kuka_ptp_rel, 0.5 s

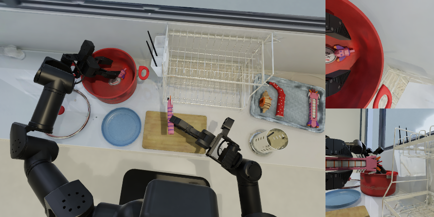R joints 16 -19 1 -123 -119 48 -14, 353 19 191, 42 91 0, 3 -2 -100, 29. L joints -49 54 -38 -73 28 40 -56, 601 330 98, 42 -53 -74, -73 -68 7, 70. Camera 147 35 1019, 29 4 -96, 13 -99 0

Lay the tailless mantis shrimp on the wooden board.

R: GRIP(0.0)
L: PTP_REL {A1 7.77, A2 11.65, A3 6.86, A4 -28.60, A5 6.85, A6 6.86, A7 14.86}
L: GRIP(69.6)
